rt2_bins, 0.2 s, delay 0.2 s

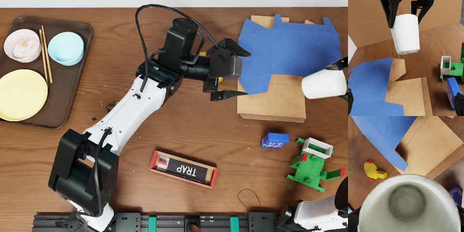R 335 -338 262, 38 27 -89, -74 -49 -46, 75. L 342 -110 282, -3 -97 -24, -96 9 -27, 89. Camera 18 52 908, 33 1 -94, 0 -100 -1

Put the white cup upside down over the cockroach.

0 128 152 127 160 129 121 87 128 128 128 128 128 128 1
